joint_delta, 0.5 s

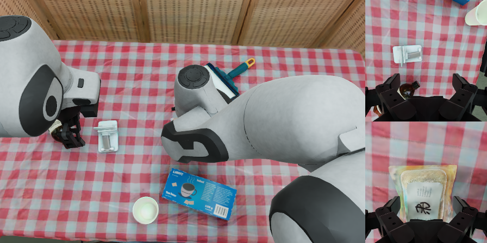R joints 13 23 14 -133 -13 155 72, 453 -3 42, -1 -1 -100, -98 -18 1, 85. L joints 6 -22 -3 -152 -2 124 42, 368 268 233, -10 -1 -99, -99 -13 10, 85. Camera 159 3 862, 36 2 -93, 8 -100 1

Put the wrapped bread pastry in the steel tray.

R502513497508496508495500 L500500500500500500500499
